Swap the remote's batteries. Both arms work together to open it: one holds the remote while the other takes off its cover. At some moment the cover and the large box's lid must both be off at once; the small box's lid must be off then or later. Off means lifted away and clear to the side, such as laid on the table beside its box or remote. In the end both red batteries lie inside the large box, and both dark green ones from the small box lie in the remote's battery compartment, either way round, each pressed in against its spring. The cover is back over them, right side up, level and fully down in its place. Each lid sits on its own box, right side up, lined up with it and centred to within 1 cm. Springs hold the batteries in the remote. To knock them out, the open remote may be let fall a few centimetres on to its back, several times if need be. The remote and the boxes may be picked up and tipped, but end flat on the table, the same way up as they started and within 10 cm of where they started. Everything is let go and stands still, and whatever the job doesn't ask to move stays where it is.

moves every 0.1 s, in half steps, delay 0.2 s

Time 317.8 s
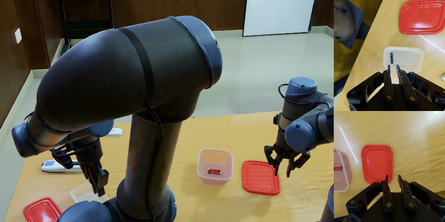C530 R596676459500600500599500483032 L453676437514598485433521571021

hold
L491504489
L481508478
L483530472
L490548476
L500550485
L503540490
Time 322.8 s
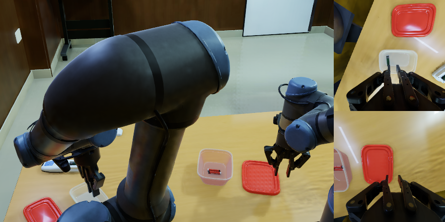C530 R596676459500600500599500483032 L448678437508599491434512575021

L507544490
L504534493
L501518496
L501508498
L498500501
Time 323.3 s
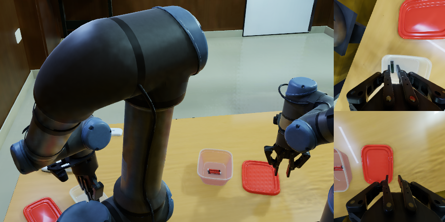C530 R596676459500600500599500483032 L449685433514598485434521573021

L494500505
L494500507
L492500506
L495500503508498509500
L498502501516498515500
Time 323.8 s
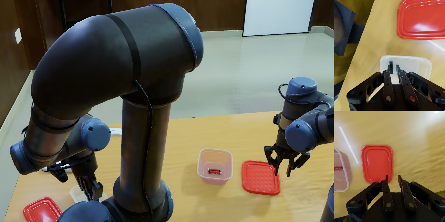C530 R596676459500600500599500483032 L449686434514598485435521573021

L503504497523500521500
L503504497524502524500
L503502497516500515500
L501500498507500506500
hold
